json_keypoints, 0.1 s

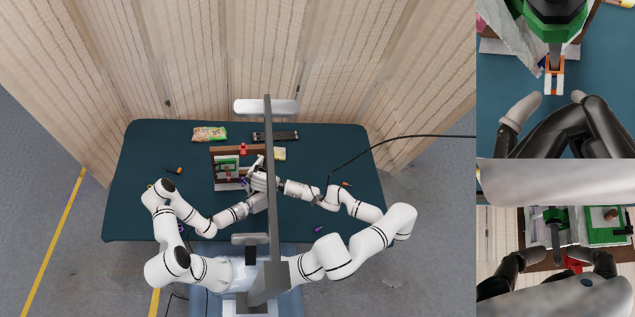R 378 -40 293, 84 20 -50, -17 98 9, 25, tips 14 95 118, 4 120 150, -8 78 94, -25 82 77, -43 76 77. L 336 -46 167, 50 4 -87, 11 -99 2, 32, tips 20 94 119, 44 122 142, 34 75 79, 51 74 70, 61 80 51. Camera -129 49 1255, 51 -2 -86, -2 -100 0
{"right": {"points": [276.4, -63.7, 353.0, 381.6, -62.0, 291.2, 373.8, -18.2, 295.3], "thumb": [14.0, 95.1, 117.8], "index": [4.5, 120.4, 150.1], "middle": [-8.0, 77.6, 94.0], "ring": [-24.7, 81.6, 77.4], "little": [-43.2, 75.6, 77.3]}, "left": {"points": [276.3, -50.4, 270.9, 338.7, -71.9, 167.4, 332.9, -19.7, 166.3], "thumb": [19.7, 93.9, 118.9], "index": [44.4, 121.8, 142.5], "middle": [34.2, 75.4, 78.6], "ring": [50.9, 74.3, 69.8], "little": [60.9, 80.4, 51.1]}}

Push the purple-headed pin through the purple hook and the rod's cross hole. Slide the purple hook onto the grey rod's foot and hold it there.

{"right": {"points": [269.4, -65.0, 358.0, 375.5, -66.6, 296.0, 366.2, -15.2, 301.0], "thumb": [14.0, 95.3, 117.4], "index": [4.5, 119.8, 149.9], "little": [-43.2, 75.6, 77.1]}, "left": {"points": [266.4, -49.7, 284.8, 329.3, -73.2, 181.2, 323.8, -15.5, 181.0], "thumb": [19.4, 94.3, 118.1], "index": [44.4, 121.4, 142.4]}}
